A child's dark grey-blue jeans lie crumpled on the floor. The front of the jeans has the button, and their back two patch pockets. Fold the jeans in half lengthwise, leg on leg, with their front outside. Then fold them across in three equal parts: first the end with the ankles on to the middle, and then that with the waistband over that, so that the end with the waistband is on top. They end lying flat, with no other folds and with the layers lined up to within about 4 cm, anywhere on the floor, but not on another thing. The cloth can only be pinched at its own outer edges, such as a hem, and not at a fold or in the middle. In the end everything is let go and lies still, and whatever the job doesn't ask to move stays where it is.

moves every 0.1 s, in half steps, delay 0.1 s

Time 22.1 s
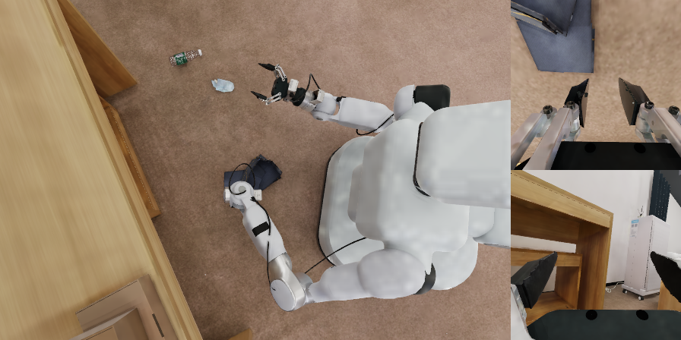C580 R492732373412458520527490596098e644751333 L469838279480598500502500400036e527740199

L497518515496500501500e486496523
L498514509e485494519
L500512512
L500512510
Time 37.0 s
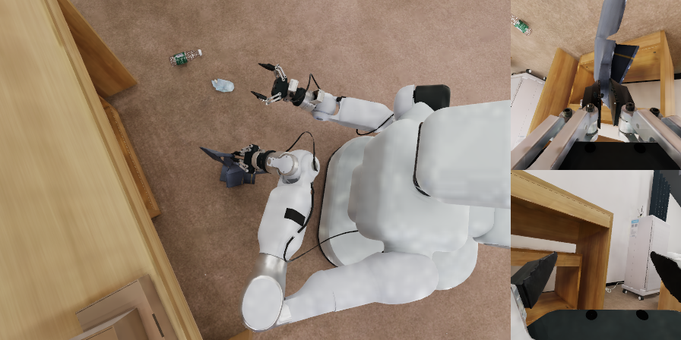C580 R492732373412458520527490596098e644751333 L471749306430569521485514402011e498671202

L495526444505484495490
L491532434505480495490
L496534438503480493490
L494536438501478494490
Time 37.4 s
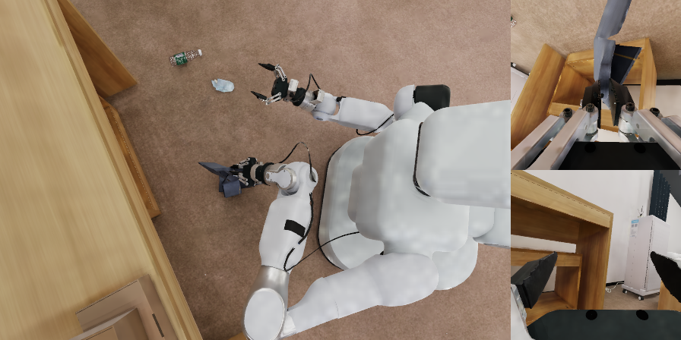C580 R492732373412458520527490596098e644751333 L470754294430570515497518402011e500672196

L492538438501478494490
L496526460499486494490
L496526460501486494490
L492534449503482493490
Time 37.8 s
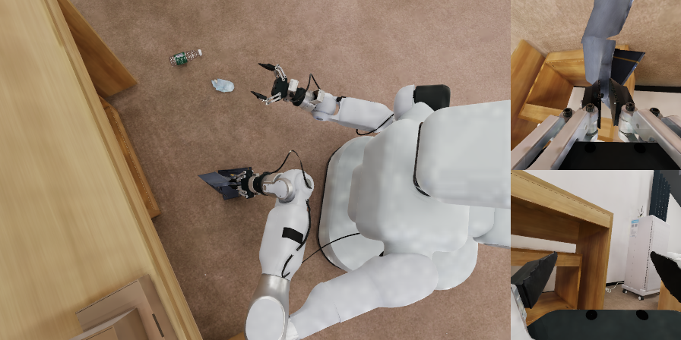C580 R492732373412458520527490596098e644751333 L469760283432573506512519403011e502676190

L490544437502480491490
L494530458501486494490
L494530460502486491490
L494540450504484489490
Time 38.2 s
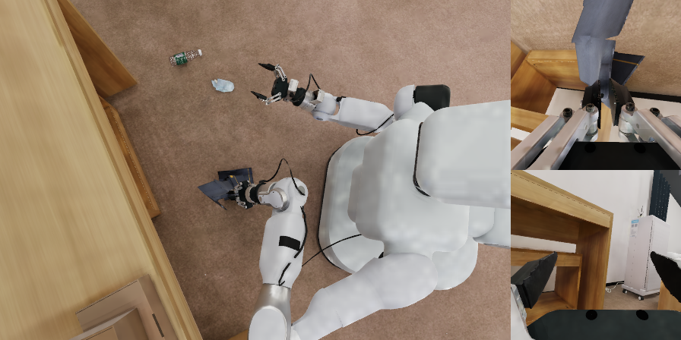C580 R492732373412458520527490596098e644751333 L468767273435576500522520405011e504679184

L490546439504482489490
L494530460503488493490
L494532460505488493490e524532465
L493544453506486491490e532538457
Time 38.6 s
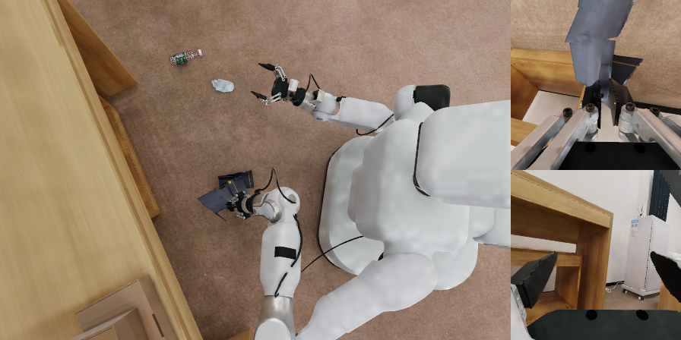C580 R492732373412458520527490596098e644751333 L467775263441580497534521408011e509683176

L490550441504482489490
L493532465502488491490
L493532463503490493490
L491542455502488491490e529530470
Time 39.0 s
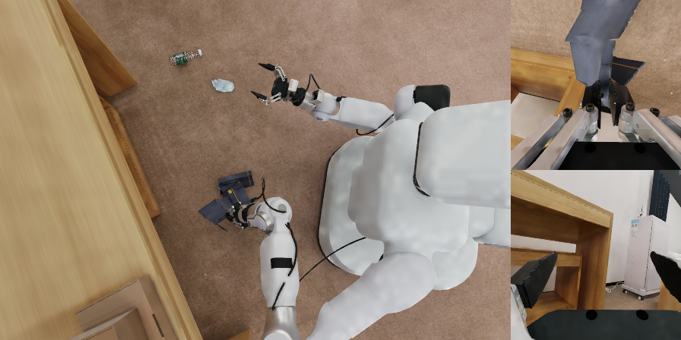C580 R492732373412458520527490596098e644751333 L466783255446584494542521412011e514688170

L493554442500486490490e533536469
L493534463501490494490
L493534463501490494490
L491544457500490492490
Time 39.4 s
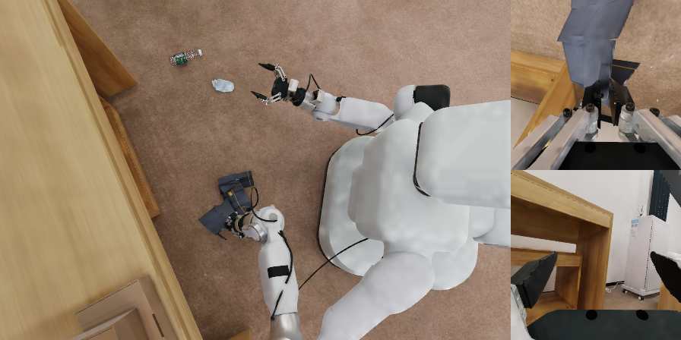C580 R492732373412458520527490596098e644751333 L465792246451587491550520416011e519693165

L491554443496488491490
L493536463497492495490e518526490
L495538464499492494490e520530488
L493548456499490494490
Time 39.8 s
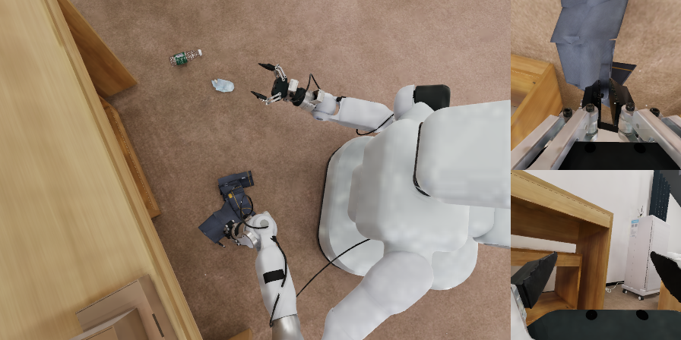C580 R492732373412458520527490596098e644751333 L464800238456589487556516418011e522696163

L491554445498488492490
L495538462499492494490
L492536461499490494490
L493546456500490492490
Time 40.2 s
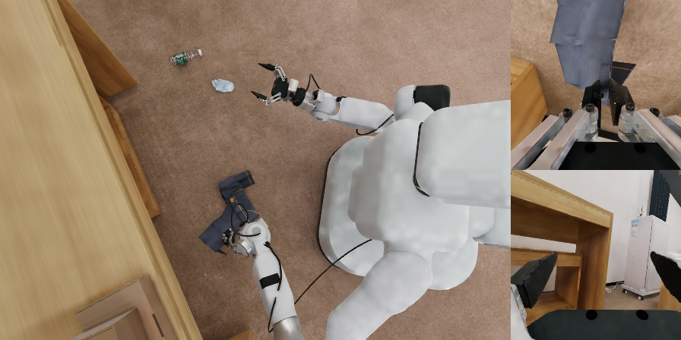C580 R492732373412458520527490596098e644751333 L463809229461591484561513422011e525699161

L493556446498490490490e517526495
L494538460499492494490e515524495
L493536463503494493490
L489546457509498492490
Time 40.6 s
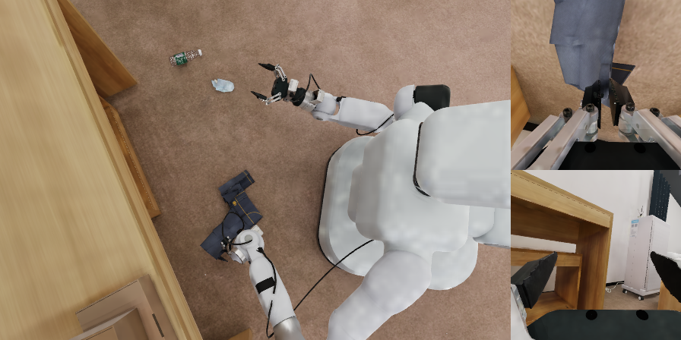C580 R492732373412458520527490596098e644751333 L462818222467593483566510425011e528702160

L490556441508496490490
L495538456503494493490
L493534463505494493490
L492546461510498490490
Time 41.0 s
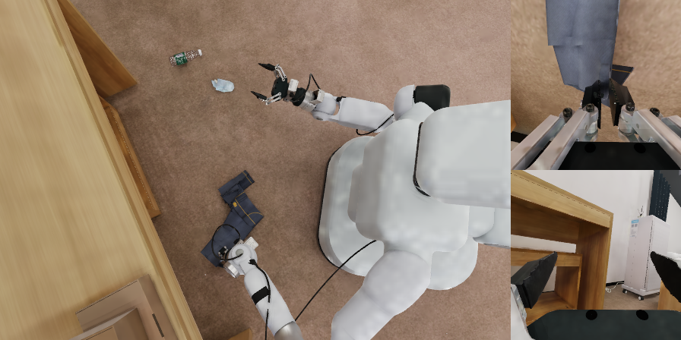C580 R492732373412458520527490596098e644751333 L461827214472595488567510427011e531703157

L491556443508496490490
L493538454503494495490
L492536459505496493490
L492546459510498490490
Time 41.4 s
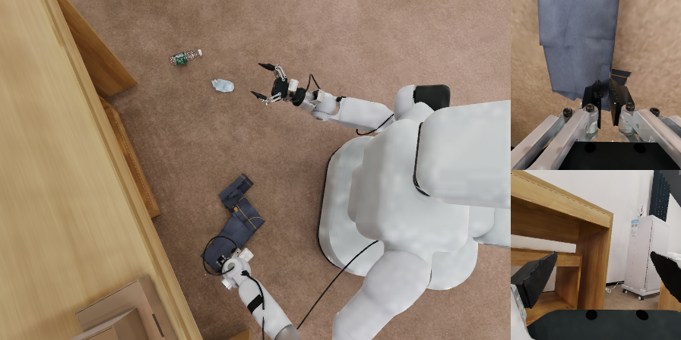C580 R492732373412458520527490596098e644751333 L461836206478597493568510428011e532705157

L490546449507494493490
L493540456505494493490
L494536471507498493490
L492532469505498495490e502522510
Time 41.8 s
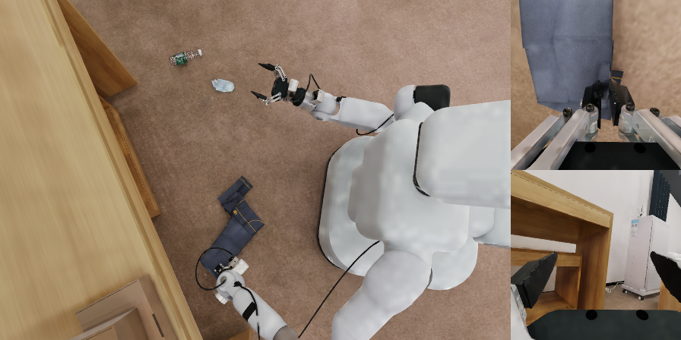C580 R492732373412458520527490596098e644751333 L460845198485599499570510429011e532707158

L493518477e505516505
L495514485502496498490
L496516491504498497490
L497518486504498497490
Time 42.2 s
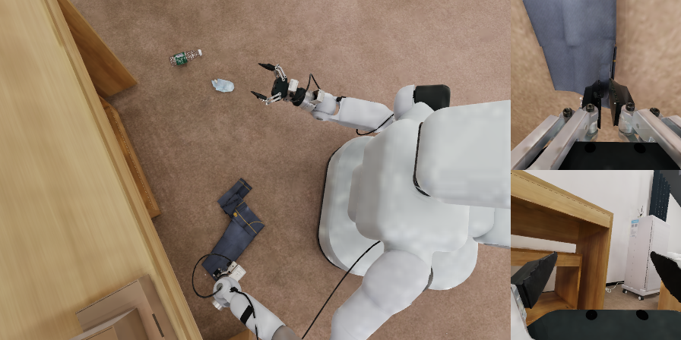C580 R492732373412458520527490596098e644751333 L459849195487599501571510430011e532710159

L497514486504498497490
L498512490
L498512490502498498490
L498512492503500495490
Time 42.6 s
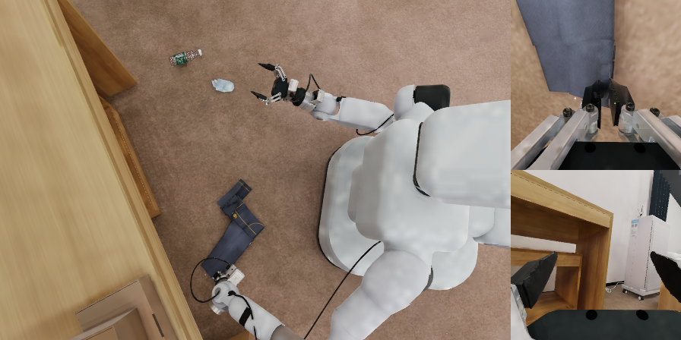C580 R492732373412458520527490596098e644751333 L459851192488599502572510431011e532711160

L496510493
L496506493
hold
hold
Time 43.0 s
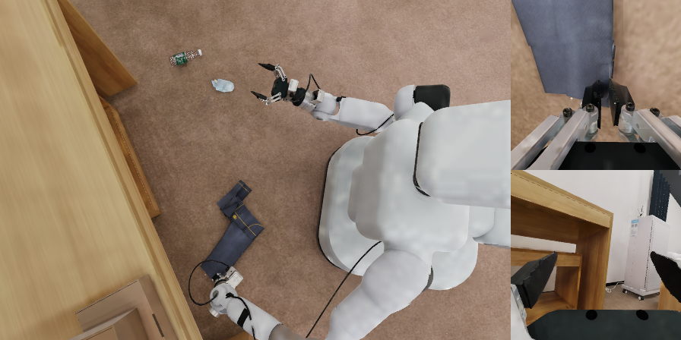C580 R492732373412458520527490596098e644751333 L459852191490599503572510431011e531712161

L501502504
hold
hold
hold
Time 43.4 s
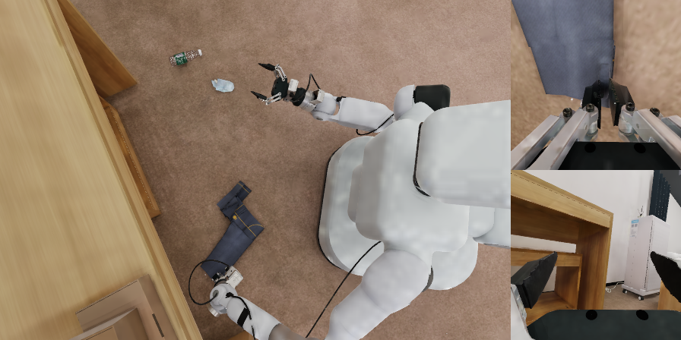C580 R492732373412458520527490596098e644751333 L459853191490599504572510431011e531712162

hold
L500500500500498500522
L500500500500498500522
L500500500500500500517
L500500500500500500505
